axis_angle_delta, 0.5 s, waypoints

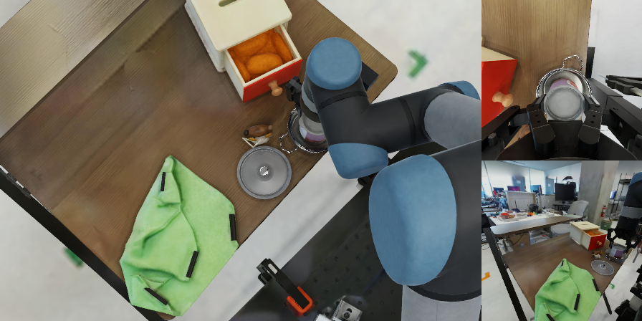R 484 -96 62, 0 -1 -100, -99 -12 0, 53. Camera 269 284 1438, 18 -16 -97, -67 -74 0

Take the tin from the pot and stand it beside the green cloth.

position: 0.1 0.0 2.2; rotation: -0.40 -0.91 -0.06 0.2; gripper: 1.4
